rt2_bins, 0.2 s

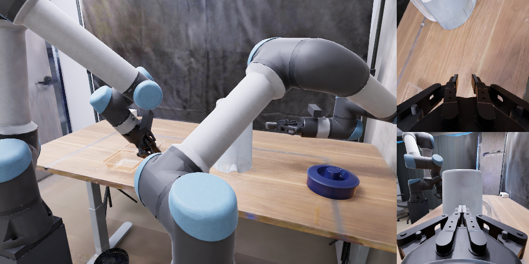R 608 -306 172, -18 98 0, 98 18 0, 1. L 408 76 82, 49 -33 -81, -86 -31 -40, 28. Camera -367 -376 486, 88 33 -34, 35 -94 0

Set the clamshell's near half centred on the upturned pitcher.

0 128 128 128 128 128 128 255 100 174 129 168 121 121 172
